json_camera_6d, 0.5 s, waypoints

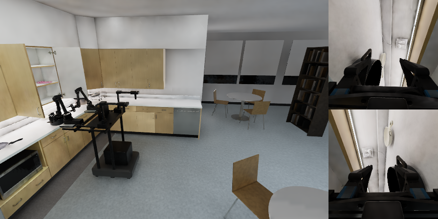R -1754 -4 2860, -97 25 7, 26 91 33, 59. L -1799 135 2466, -95 17 26, -24 -93 -28, 75. Camera 1136, 0 -94 -33
{"right": {"position": [-1.754, -0.004, 2.860], "rotation": [-0.016, -0.333, 0.943, 0.257, 0.910, 0.326], "gripper": 0.059}, "left": {"position": [-1.799, 0.135, 2.466], "rotation": [-0.194, 0.327, -0.925, -0.244, -0.929, -0.277], "gripper": 0.075}}

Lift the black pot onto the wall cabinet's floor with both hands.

{"right": {"position": [-1.807, 0.071, 2.907], "rotation": [0.132, -0.334, 0.933, 0.022, 0.942, 0.335], "gripper": 0.050}, "left": {"position": [-1.846, 0.219, 2.494], "rotation": [-0.007, 0.333, -0.943, -0.014, -0.943, -0.333], "gripper": 0.050}}
